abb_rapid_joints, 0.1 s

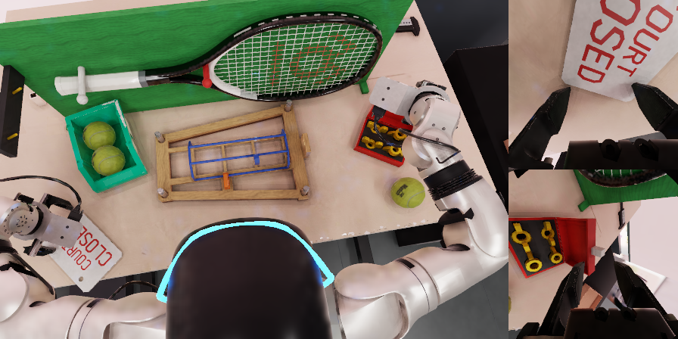R joints -42 -81 28 -3 -9 49 50, 349 -359 146, 61 -33 -72, 63 -34 70, 42. L joints -32 80 -34 52 25 -59 -58, 193 397 13, -1 1 -100, -91 41 1, 82. Camera 59 -4 692, 31 -4 -95, -11 -99 0
T_ROB_R: MoveAbsJ [-41.8,-81.2,28.4,-3.4,-9.0,49.0,49.9], vmax, fine, tool0;
T_ROB_R: g_MoveTo 42.4;
T_ROB_L: MoveAbsJ [-32.4,80.1,-34.2,52.2,25.2,-58.8,-58.3], vmax, fine, tool0;
T_ROB_L: g_MoveTo 81.8;

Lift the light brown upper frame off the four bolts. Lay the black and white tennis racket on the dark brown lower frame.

T_ROB_L: MoveAbsJ [-36.7,79.3,-36.3,53.9,39.1,-69.1,-48.0], vmax, fine, tool0;
